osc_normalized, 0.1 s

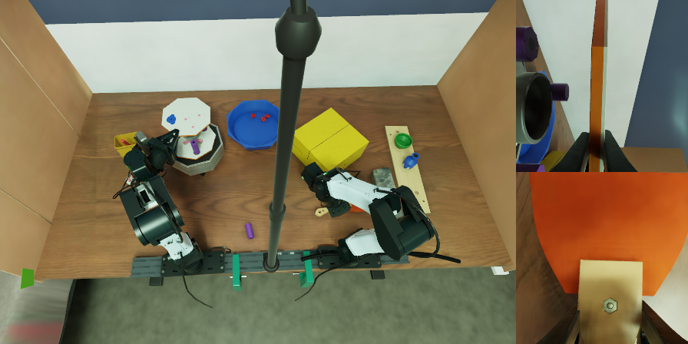R 175 -251 44, 14 -44 -89, -96 -28 -1, 32. L 380 300 214, 90 -44 -3, 1 -4 100, 8. Camera -189 46 992, 47 -1 -88, -4 -100 0

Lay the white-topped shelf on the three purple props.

[0.000, 0.000, 0.000, 0.000, 0.000, 0.000, 1.00, -0.002, 0.018, -0.004, 0.000, -0.010, -0.007, 1.00]
